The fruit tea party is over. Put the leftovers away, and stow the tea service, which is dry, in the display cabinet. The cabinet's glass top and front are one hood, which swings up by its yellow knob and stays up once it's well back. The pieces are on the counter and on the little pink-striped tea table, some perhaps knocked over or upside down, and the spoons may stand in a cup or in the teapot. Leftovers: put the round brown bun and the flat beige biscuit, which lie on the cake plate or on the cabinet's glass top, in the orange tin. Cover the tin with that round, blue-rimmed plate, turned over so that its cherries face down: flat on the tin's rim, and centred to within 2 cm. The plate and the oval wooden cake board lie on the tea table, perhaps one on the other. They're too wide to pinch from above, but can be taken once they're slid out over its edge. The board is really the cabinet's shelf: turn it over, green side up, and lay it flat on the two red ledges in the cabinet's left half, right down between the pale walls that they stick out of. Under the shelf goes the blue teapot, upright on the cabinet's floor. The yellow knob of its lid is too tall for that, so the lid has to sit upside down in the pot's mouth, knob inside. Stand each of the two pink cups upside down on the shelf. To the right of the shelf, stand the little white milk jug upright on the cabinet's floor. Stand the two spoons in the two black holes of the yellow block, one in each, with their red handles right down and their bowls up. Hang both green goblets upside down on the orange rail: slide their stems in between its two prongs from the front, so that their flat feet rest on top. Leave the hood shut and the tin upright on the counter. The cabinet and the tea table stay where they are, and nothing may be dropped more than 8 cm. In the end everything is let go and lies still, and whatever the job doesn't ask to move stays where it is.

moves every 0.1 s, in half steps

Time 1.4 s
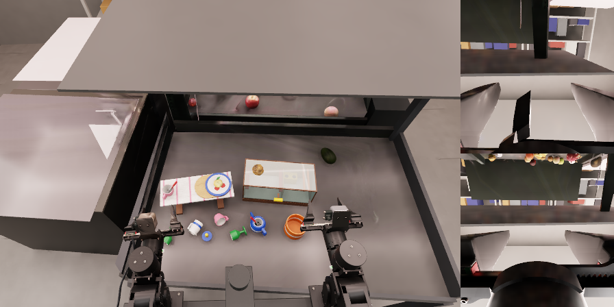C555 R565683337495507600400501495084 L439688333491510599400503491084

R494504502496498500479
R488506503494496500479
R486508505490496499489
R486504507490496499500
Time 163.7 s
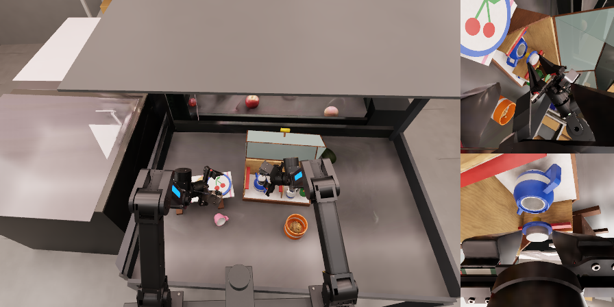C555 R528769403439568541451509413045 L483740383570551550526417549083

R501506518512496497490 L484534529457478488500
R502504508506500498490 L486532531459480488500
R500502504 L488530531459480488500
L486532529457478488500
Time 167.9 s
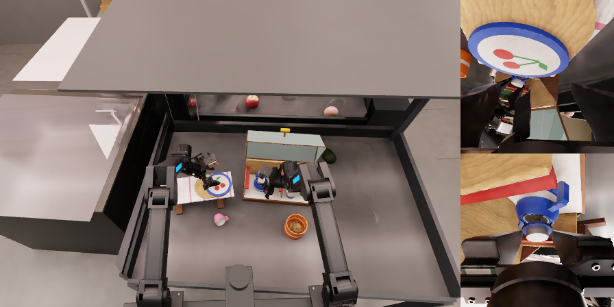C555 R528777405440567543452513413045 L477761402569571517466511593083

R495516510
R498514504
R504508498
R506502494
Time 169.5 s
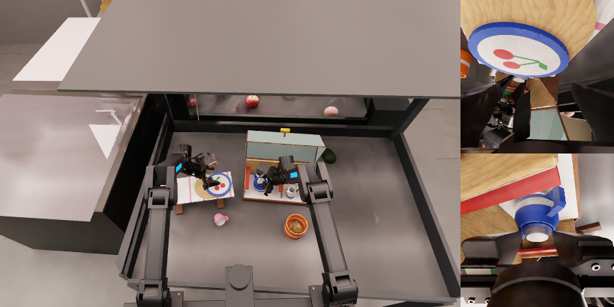C555 R528780405444577531453502412045 L477761402569571517466511593083

R498504494496500500514
R500502494496500500510
R500502494496500500507
R498504494
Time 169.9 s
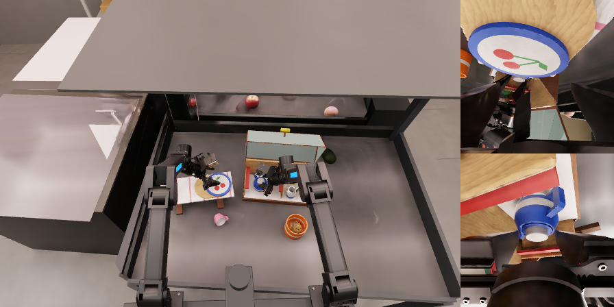C555 R528780405444577531453501412053 L477761402569571517466511593083

R498502496
hold
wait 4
R506496498 L500510502
R512490497 L498520502
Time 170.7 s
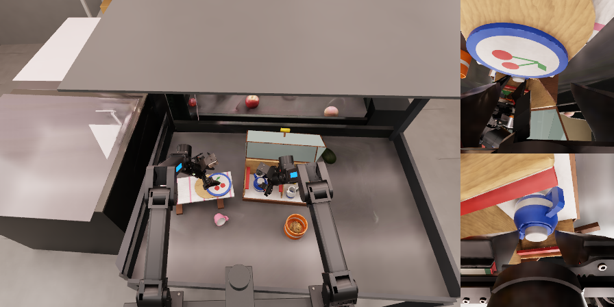C555 R528780404444578530453500412053 L477762402569571517466511593083

R521478491 L498528500
R528466493 L498528500
R528456497512496499500 L504522500
R526450501520492499500 L506516498
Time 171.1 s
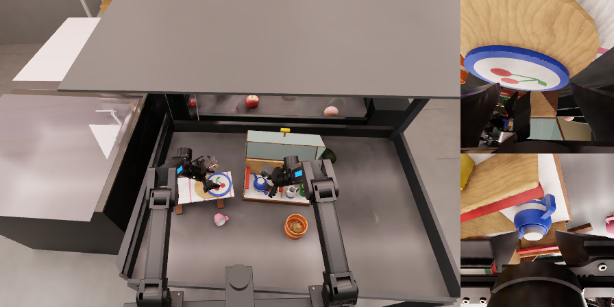C555 R533776400446579529453500412053 L477766401569571517465511593083

R510458499530486496500 L511508489
R498464498540482494500 L513506479
R486468493546478492500 L513498473
R480466491549478491500 L514498467
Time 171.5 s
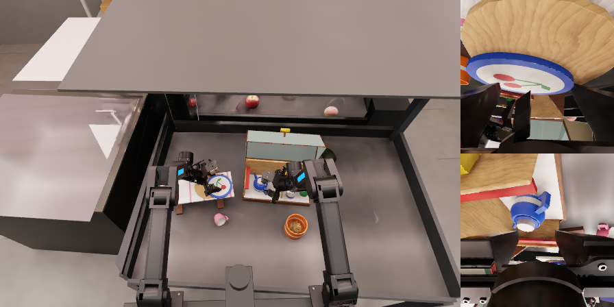C555 R533773395445575537463518409053 L479768397569570517466511593083

R475466489551480489530 L514498467
R469466486551480489530 L514498469
R461466482549480491518 L513498473
R459466480549480491500 L513498475
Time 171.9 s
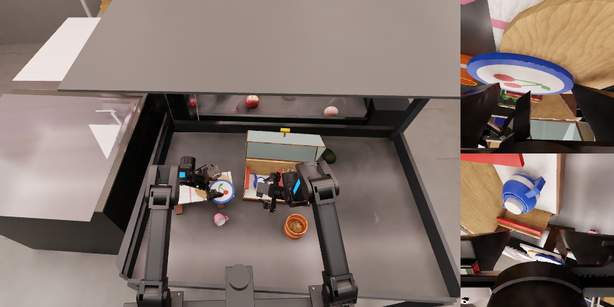C555 R526770387444568547478543412082 L481768391569570517466512593083

R453466477551480491500 L505494490
R451466477551482491500 L498490502
R447466477551482491500 L496476506
R447470473549482491500 L496462506
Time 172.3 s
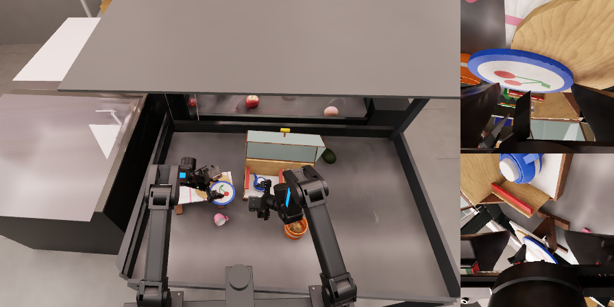C555 R517767380441558556493565424083 L482766390569570516466512593083

R449472475546482492500 L486452505
R449472477546482492500 L474452501
R455474484542484492500 L454458498
R462474490538486494500 L442464497
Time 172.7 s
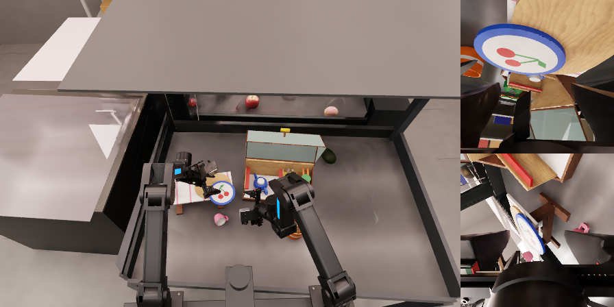C555 R507766373437548560505581441083 L477758390569570517465512593083

R474476497532490496500 L444472495
R484480499524494499500 L466476498
R480480499524494497500 L478476499
R476482499528492495500 L482478499
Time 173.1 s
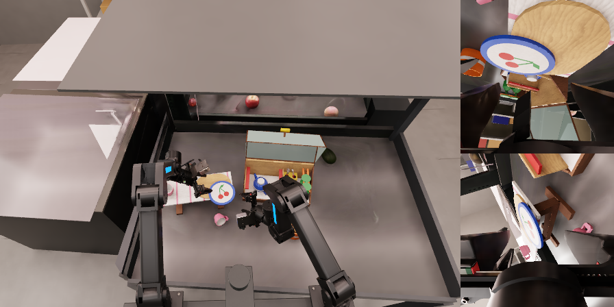C555 R503765372435542563511587453083 L469755390569571516465513593083

R476480501528490497500 L478478501
R484480503522494499500 L484482501
R488480507522494499500 L492486502
R484480507524492497500 L498490502
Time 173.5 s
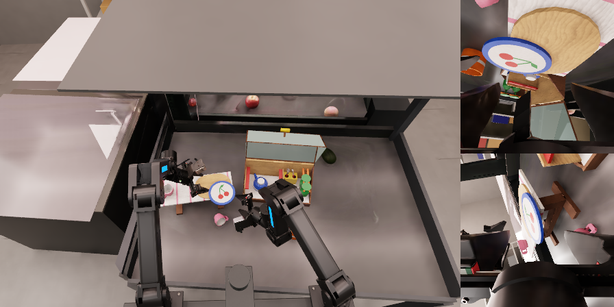C555 R500764371432537563516592464083 L466754390569571517464513593083

R484482507524492497500 L504490502
R484482507524492497500 L504490502
R486482507524492499500 L502490502
R487482509522492499500 L502494502
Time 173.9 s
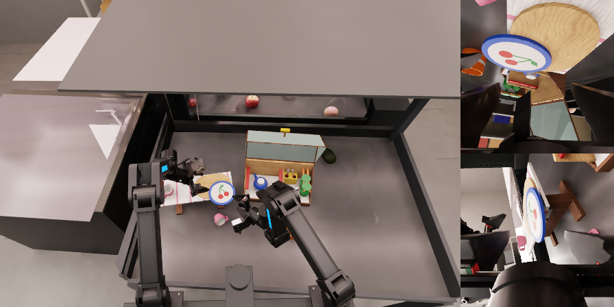C555 R497764371430532564521595475083 L466753390569570517465512593083

R492482508516494501500
R496482506510496501500
R498484506508498502500
R500486506506500502500
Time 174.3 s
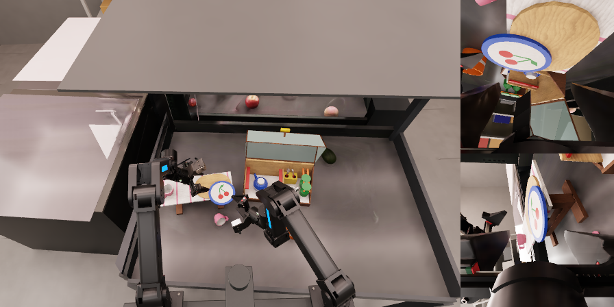C555 R496764371429531563522595479083 L466753390569570517465511593083

R500486506506500504500
R500486506506500504500
R500488504
R500492502
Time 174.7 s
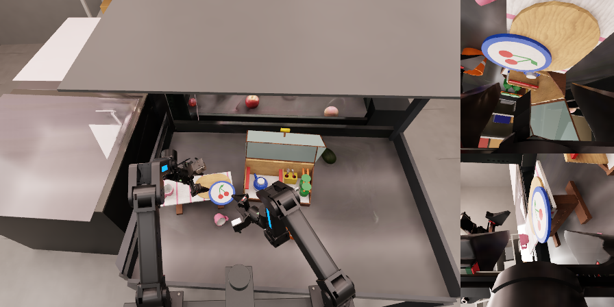C555 R496762372428528564521596481083 L466753390569570517465511593083

R500496502
hold
hold
R494498504 L484492499
R488498507 L468484498
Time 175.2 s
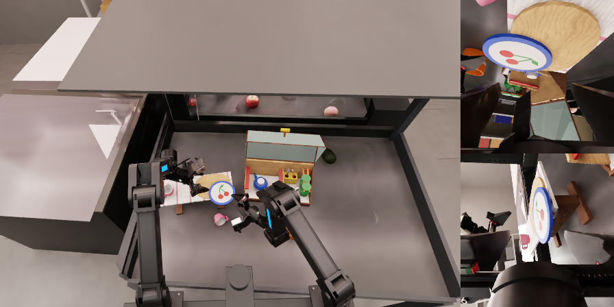C555 R496762372428527564521596482083 L466752390569570516466511593083

R485500511498498500500 L448472497
R489502513 L430468498
R493502512 L444474497
R491502510 L462482494
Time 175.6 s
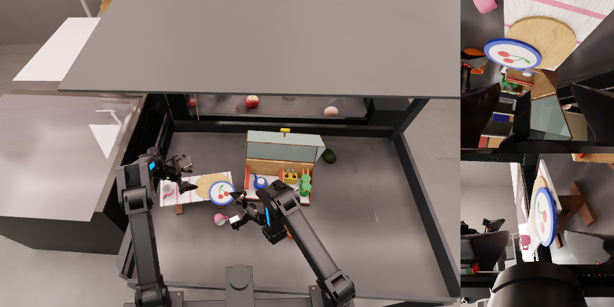C555 R494762374427528563521596482083 L454747390569570518464511593083

R487500511 L470484494
R479500519 L482488497
R475500523 L492494500
R477502519
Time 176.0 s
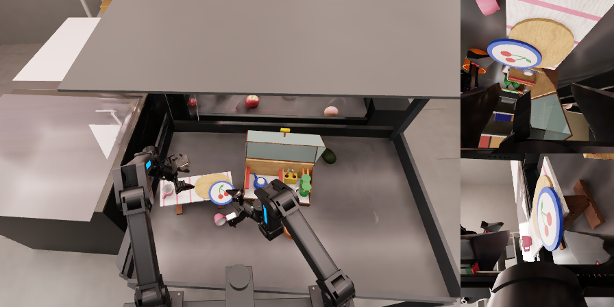C555 R490761377427527562521596482083 L452745389569570517465511593083

R483502513
R492502506
R498502504
R500502502500500500460
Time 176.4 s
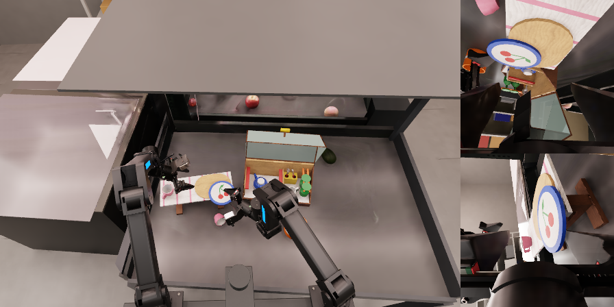C555 R488762378427528562521596482076 L451745389569570517465511593083

R500502502500500500460
R502500504500502500460
R502502502500502500460
R500502502500502500461
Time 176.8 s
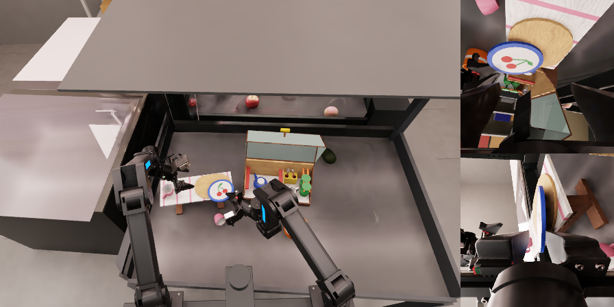C555 R488762379427528562521596482014 L451745390569570517465511593083

R500500502500500500477
R500500500500500500495
R500498500500500500495
R500498502500500500495
R500492500
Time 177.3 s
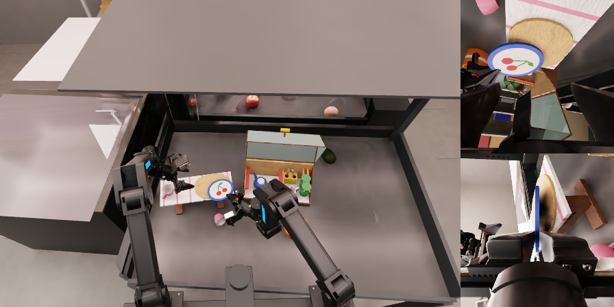C555 R489762379427528562521596481006 L451745390569570517465511593083

R500484500
R500470502
R500458502
R502462494488504503495
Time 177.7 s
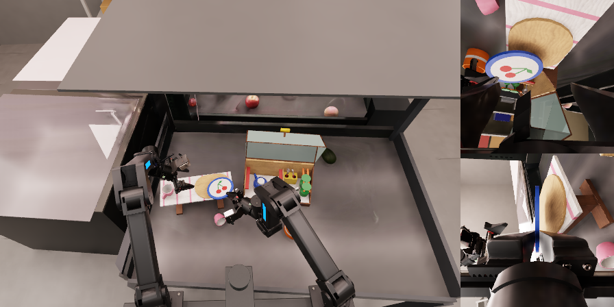C555 R489756378427529562521596480006 L451745390569570517465511593083

R505470484476508505495
R511478479466512508495
R517480477461514510495
R525484479459516512495
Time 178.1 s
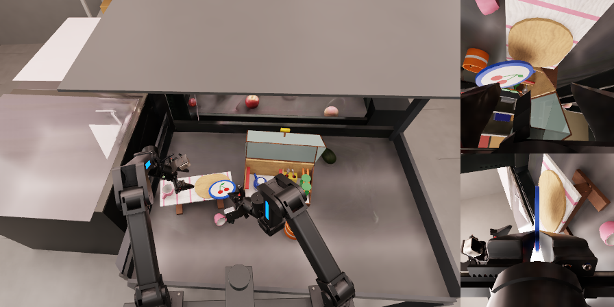C555 R491752375430538561514590460006 L451745390569570517465511593083

R529488480459516512495
R535492478461516514495
R535494474461514514495
R538494472461514516495
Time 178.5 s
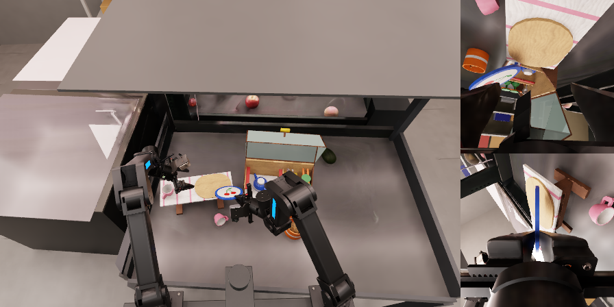C555 R498750371434548558502578438006 L451745390569570517465511593083

R537494474461514518495
R544498472461516518495
R546498472461516518495
R546500472463516520495
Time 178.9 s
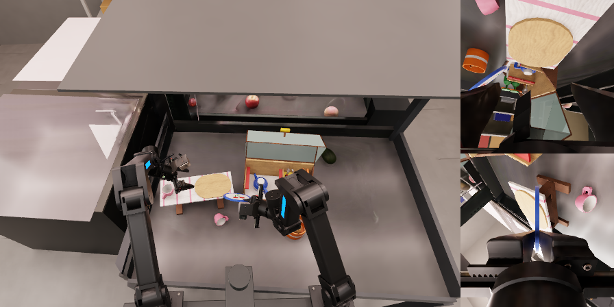C555 R507750366435554554486561422006 L451745390569570517465511593083

R548500472465516522495
R550504473465516522495
R549502475465516522495
R550504473467516522495
